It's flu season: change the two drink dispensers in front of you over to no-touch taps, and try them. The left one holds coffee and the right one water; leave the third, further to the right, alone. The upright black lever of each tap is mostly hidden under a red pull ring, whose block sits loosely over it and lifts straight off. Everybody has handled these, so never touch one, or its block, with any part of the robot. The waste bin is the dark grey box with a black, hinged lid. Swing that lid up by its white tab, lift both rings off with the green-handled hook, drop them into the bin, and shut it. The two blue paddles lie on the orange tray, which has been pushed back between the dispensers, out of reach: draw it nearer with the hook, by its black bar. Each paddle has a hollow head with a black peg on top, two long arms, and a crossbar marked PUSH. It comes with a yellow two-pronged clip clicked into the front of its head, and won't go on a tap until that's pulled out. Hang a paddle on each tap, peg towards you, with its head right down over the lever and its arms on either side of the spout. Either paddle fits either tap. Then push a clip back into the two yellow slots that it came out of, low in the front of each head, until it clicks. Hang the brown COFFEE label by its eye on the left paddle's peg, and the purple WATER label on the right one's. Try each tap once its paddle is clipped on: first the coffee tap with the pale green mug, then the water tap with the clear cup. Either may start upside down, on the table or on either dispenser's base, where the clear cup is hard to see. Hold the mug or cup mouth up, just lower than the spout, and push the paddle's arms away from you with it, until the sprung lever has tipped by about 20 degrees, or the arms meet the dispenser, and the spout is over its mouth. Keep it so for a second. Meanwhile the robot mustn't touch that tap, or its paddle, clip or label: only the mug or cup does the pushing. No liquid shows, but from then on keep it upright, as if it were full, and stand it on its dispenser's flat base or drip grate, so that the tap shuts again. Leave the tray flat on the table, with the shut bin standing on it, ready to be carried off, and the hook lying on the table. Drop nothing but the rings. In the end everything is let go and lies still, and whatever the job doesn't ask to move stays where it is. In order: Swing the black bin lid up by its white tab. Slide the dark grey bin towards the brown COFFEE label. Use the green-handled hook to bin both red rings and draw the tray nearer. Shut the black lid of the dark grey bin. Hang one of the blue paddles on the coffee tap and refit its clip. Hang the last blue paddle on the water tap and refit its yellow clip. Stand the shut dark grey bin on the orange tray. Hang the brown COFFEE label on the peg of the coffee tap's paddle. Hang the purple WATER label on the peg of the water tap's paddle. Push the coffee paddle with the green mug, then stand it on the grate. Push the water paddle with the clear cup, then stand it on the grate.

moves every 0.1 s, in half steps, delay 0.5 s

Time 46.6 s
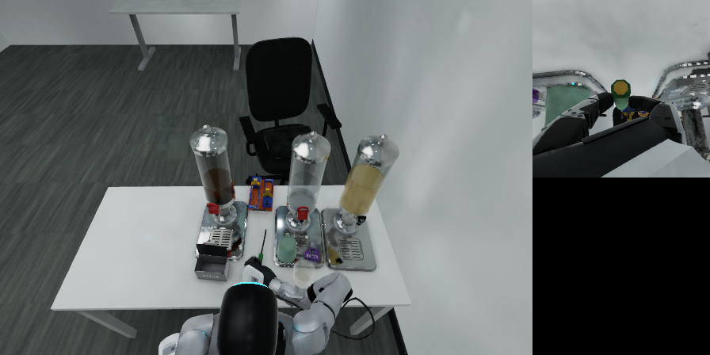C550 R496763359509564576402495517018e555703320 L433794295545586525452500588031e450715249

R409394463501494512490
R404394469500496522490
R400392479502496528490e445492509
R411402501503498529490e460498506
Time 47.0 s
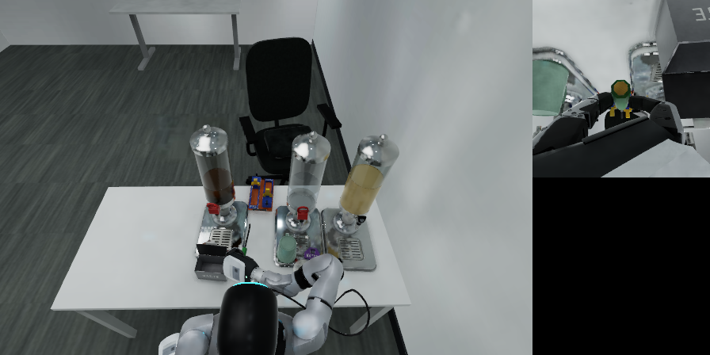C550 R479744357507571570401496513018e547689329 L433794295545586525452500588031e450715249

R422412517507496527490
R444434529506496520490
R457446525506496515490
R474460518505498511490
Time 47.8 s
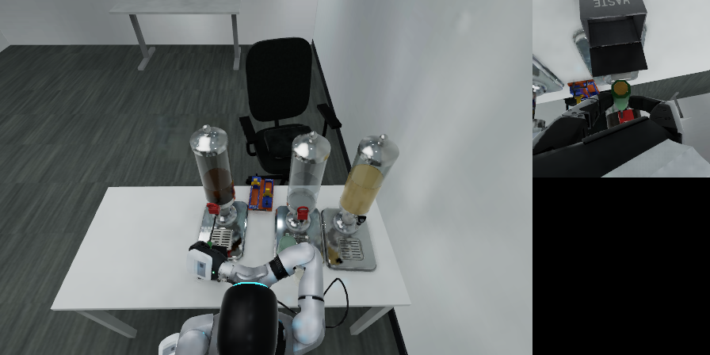C550 R452719350491572569402482506018e531682333 L433794295545586525452500588031e450715249

R491474508505500507490
R495480506502500506490
R496488505
R498494504
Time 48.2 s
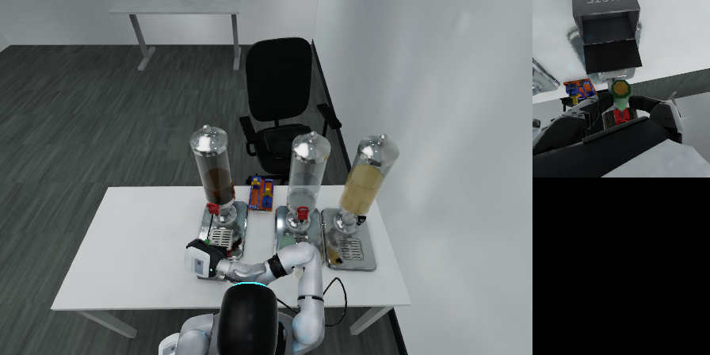C550 R450718351489571569402481504018e531681333 L433794295545586525452500588031e450715249

hold
hold
hold
hold
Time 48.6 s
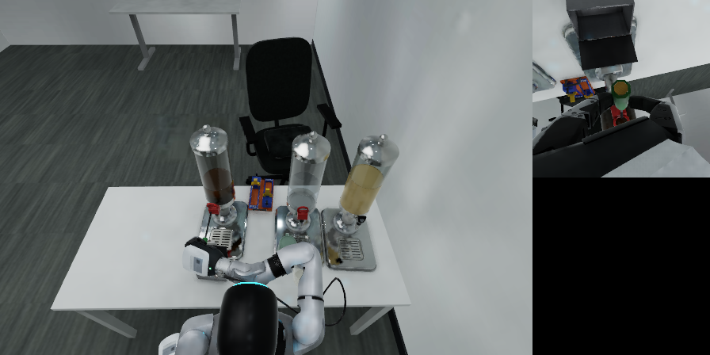C550 R449715352487570570403478504018e531681333 L433794295545586525452500588031e450715249

R504498512
R504496524
R504496534
R504498534
R505490528
R505484521
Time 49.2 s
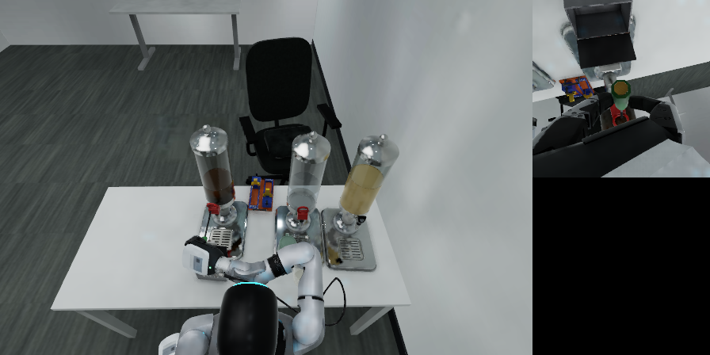C550 R449714353487570570403477504018e531681333 L433794295545586525452500588031e450715249

R503480518
R503480518
R502478520
R502478520
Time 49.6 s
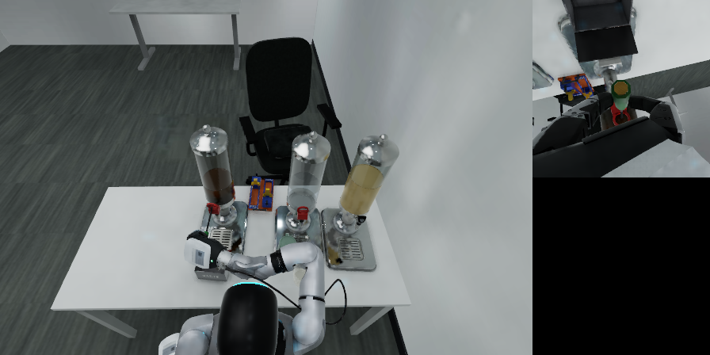C550 R450714358487570570403477504018e533680332 L433794295545586525452500588031e450715249

R501460512
R502440506
R500428500
R500428500
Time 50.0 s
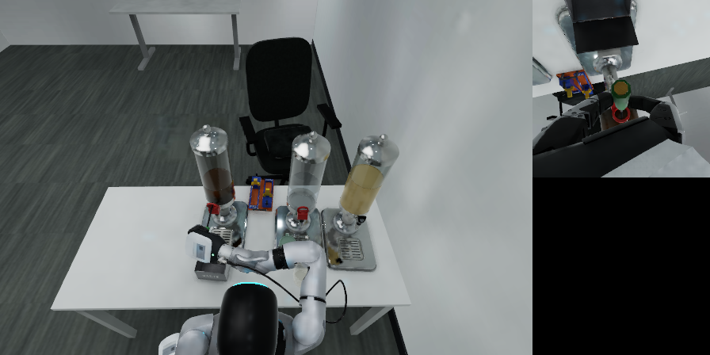C550 R450711360487570570403478504018e534678332 L433794295545586525452500588031e450715249

R501454502
R502478503
R503496505
R503496505
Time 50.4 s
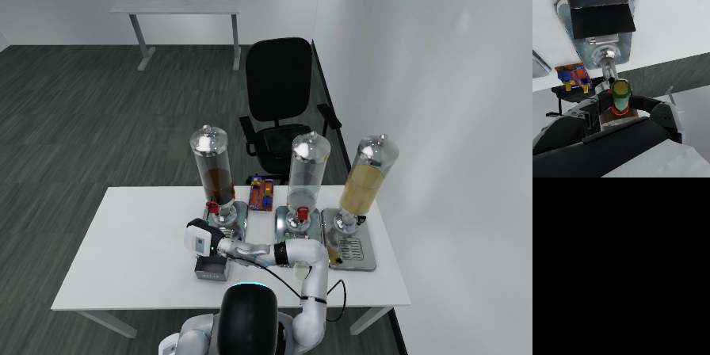C550 R450703363486569571403478503018e535673331 L433794295545586525452500588031e450715249

R503496505
R505496507
R503496505
R501496504
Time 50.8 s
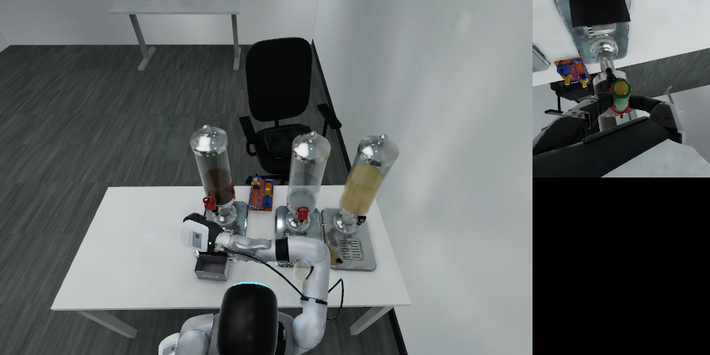C550 R450696362486570570403478503018e535669330 L433794295545586525452500588031e450715249

R498498501
hold
hold
hold
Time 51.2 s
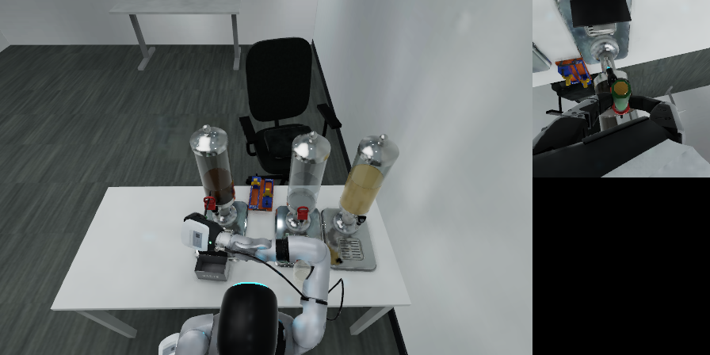C550 R450696362486570570403478503018e535669330 L433794295545586525452500588031e450715249

hold
hold
hold
hold
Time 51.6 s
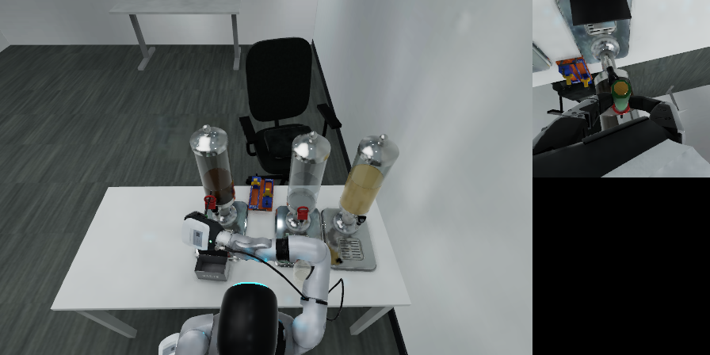C550 R451696363487570570403478504018e535669330 L433794295545586525452500588031e450715249

hold
hold
hold
hold
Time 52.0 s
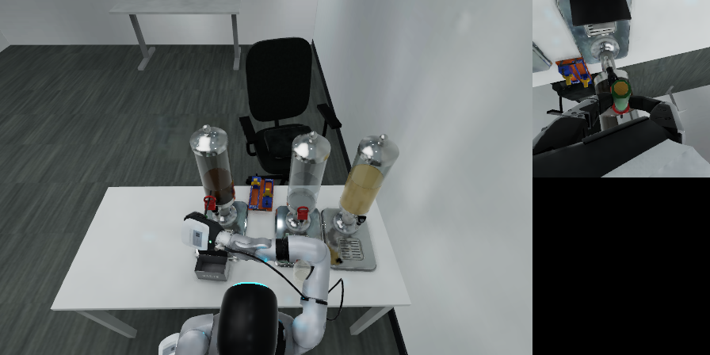C550 R450696363487570570403478504018e535669330 L433794295545586525452500588031e450715249

hold
hold
hold
hold
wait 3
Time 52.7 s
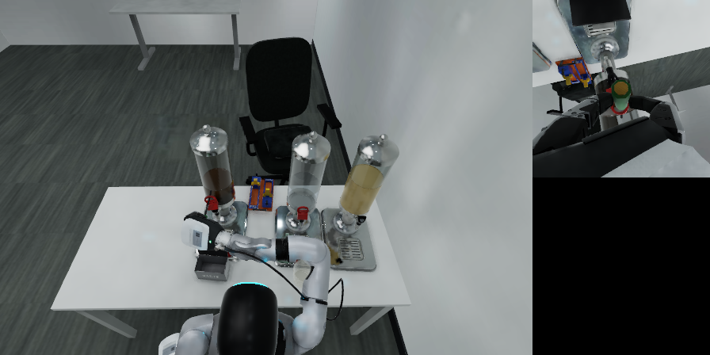C550 R450696363487570570403477504018e535669330 L433794295545586525452500588031e450715249

hold
hold
hold
hold
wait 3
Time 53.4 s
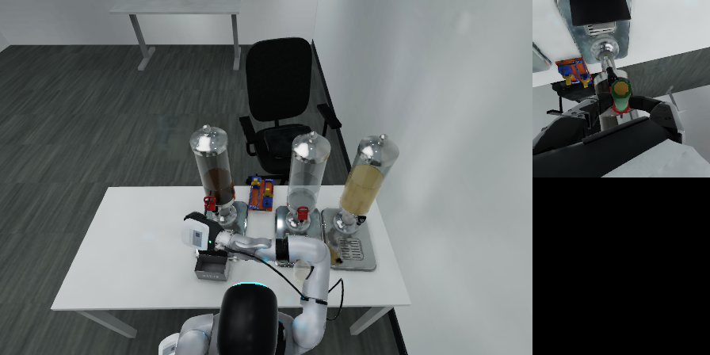C550 R450696363487570570403477504018e535669330 L433794295545586525452500588031e450715249

hold
hold
hold
hold
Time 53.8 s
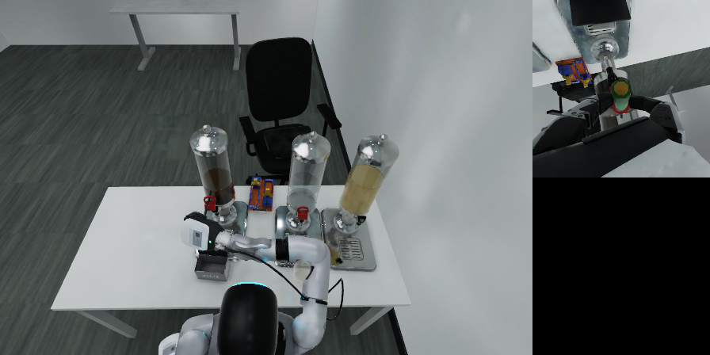C550 R450696363487570570403477504018e535669330 L433794295545586525452500588031e450715249

hold
hold
hold
hold
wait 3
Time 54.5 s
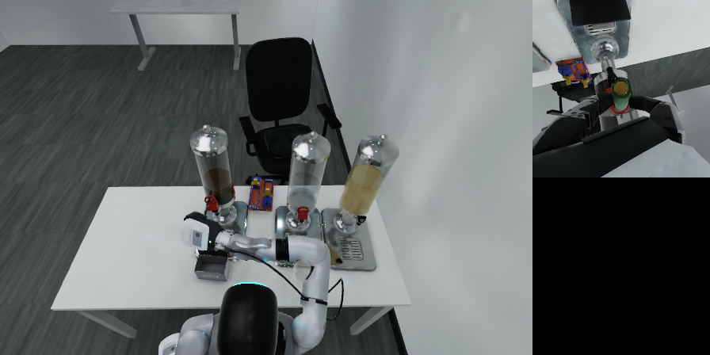C550 R450696363487570570403477504018e535669330 L433794295545586525452500588031e450715249

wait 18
R500498490496498498490
R500494478491496497490
R500494451478494493490
R504492432470492489490
R504496410468492486490
R504502397468492486490
R499514393463490489490
R495524394459486494490
R489548413459488497490e483532517
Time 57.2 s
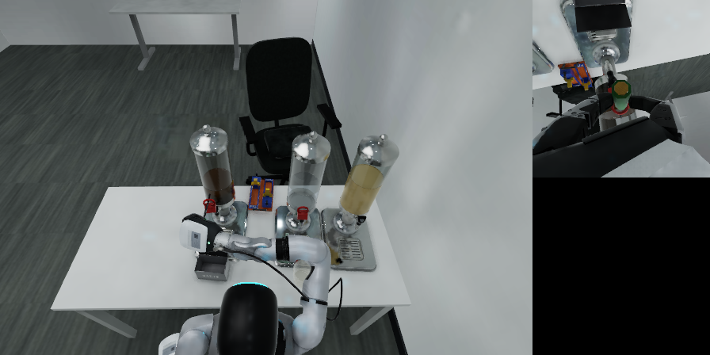C550 R450695358487574566402480503018e535666329 L433794295545586525452500588031e450715249

R484566428462494497490e478546520
R486574451471502496490
R488566472481508494490
R495564489490510492490
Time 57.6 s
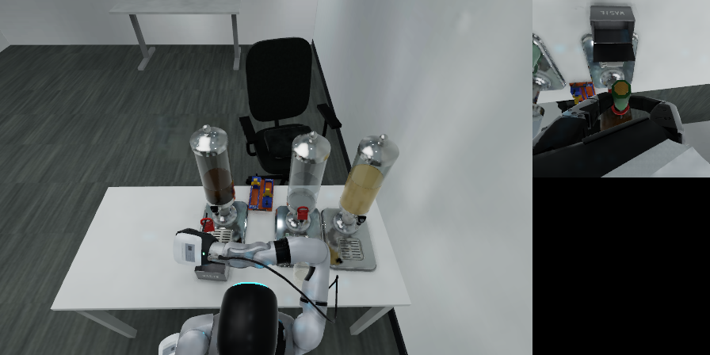C550 R450694344490584553401488501018e534662328 L433794295545586525452500588031e450715249

R497560495494512492490
R500560500497510495490
R501564502498506497490
R503566505
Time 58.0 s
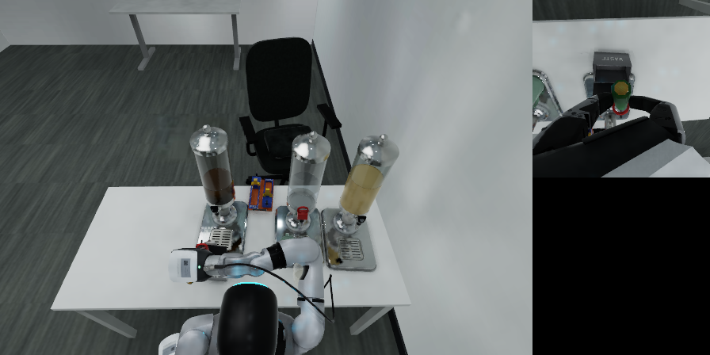C550 R447705329490594532401490499018e529669330 L433794295545586525452500588031e450715249

R501566502
R503558505495500503490
R504550509490502507490
R508516522477504516490
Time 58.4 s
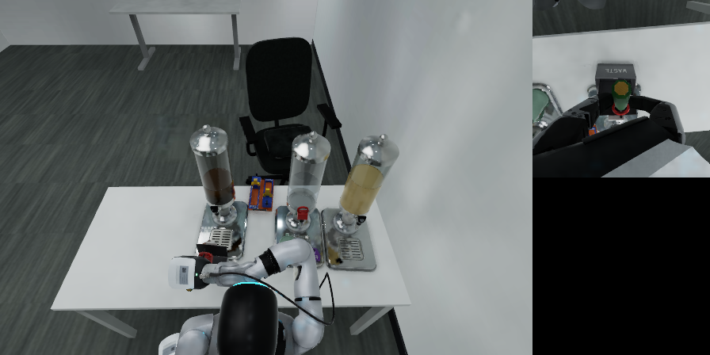C550 R446714327495595529400493504018e524672331 L433794295545586525452500588031e450715249

R508488529468504524490e560544502
R512470535461506527490e569542498
R508464526460502530490
R510464525459500533490
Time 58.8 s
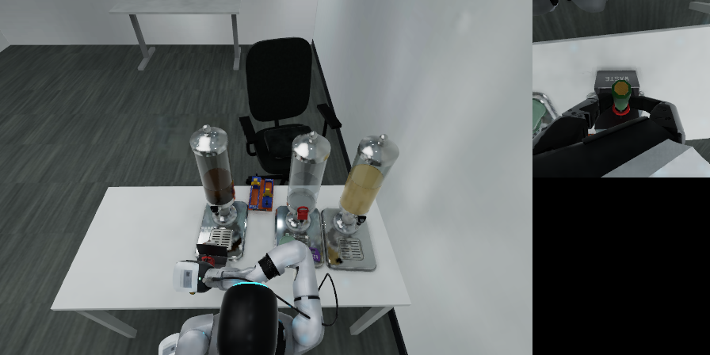C550 R446724328494596527400492506018e525678332 L433794295545586525452500588031e450715249

R511466526458502534490
R514468524457500532490
R514470524457500532490
R518472519456500535490
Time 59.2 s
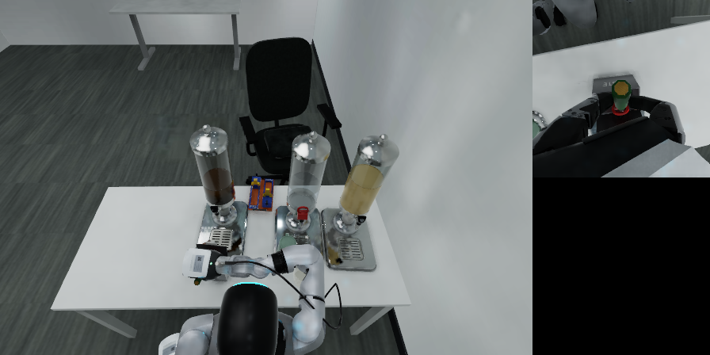C550 R448724335483598511403481515018e534685332 L433794295545586525452500588031e450715249

R522474521455502536490
R525476522455502536490
R525478522456502538490
R526480521456502538490
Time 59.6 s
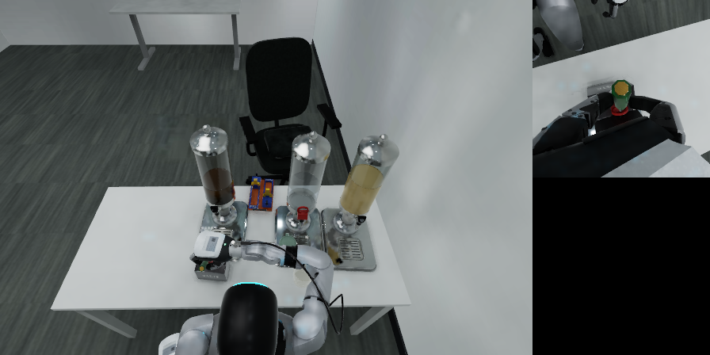C550 R451720343466594491408469525018e542691330 L433794295545586525452500588032e450715249

R526482521455502541490
R525484519456502542490
R528488522456504542490
R519484514470502530490
